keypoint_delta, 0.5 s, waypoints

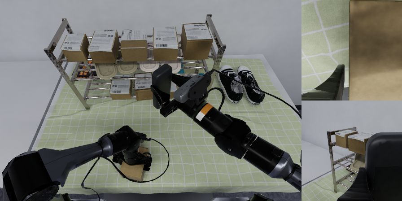R 24 343 305, -68 0 73, 73 1 68, 62. L -95 700 170, -5 99 -12, 97 2 -24, 99. Camera 749, -3 82 58, 100 3 0

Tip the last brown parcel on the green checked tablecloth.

R500500501529502526469501470 L498506499507499498498501498
